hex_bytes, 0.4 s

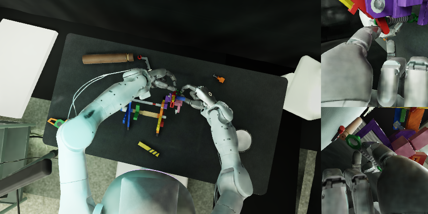R 98 1218 117, -93 35 10, -10 1 -99, 8, tips -44 -88 193, -42 -102 194, -27 -79 96, -7 -82 91, 12 -87 82. L 64 1157 142, 71 50 -50, 3 69 72, 22, tips -49 79 194, -48 109 193, -26 78 96, -7 82 92, 11 86 82. Camera 1287, 0 100 4, 100 0 0

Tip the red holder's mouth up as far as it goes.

800800800800800800FFF80080080080080080080080080080080080080080080082F82282486477F6E5BCD800800800800800800800800800800800800800800800
